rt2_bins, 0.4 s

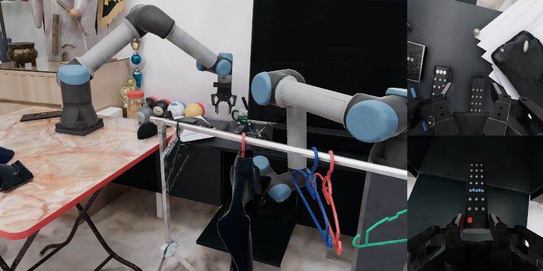R 288 -122 384, 53 7 -85, 15 -99 1, 38. L 606 156 694, -14 -2 -99, -13 99 0, 56. Camera -1228 -404 1229, 89 32 -33, 34 -94 0

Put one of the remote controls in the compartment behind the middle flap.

0 189 134 90 133 88 100 255 180 137 100 127 128 119 88
